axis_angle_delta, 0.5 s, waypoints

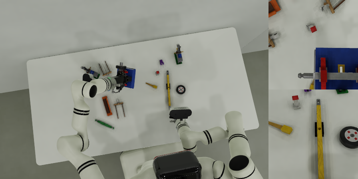R 266 -154 39, 49 -10 -87, -21 -98 0, 23. L 468 74 221, 17 -48 -86, 87 -33 36, 22. Camera 222 81 1385, 16 -3 -99, -25 -97 -1

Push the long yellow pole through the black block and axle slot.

right position: 3.0 1.9 -0.3; rotation: 0.02 -0.87 -0.49 0.1; gripper: 2.2
left position: 0.0 0.1 -0.1; rotation: 0.91 0.11 0.40 0.2; gripper: 0.0
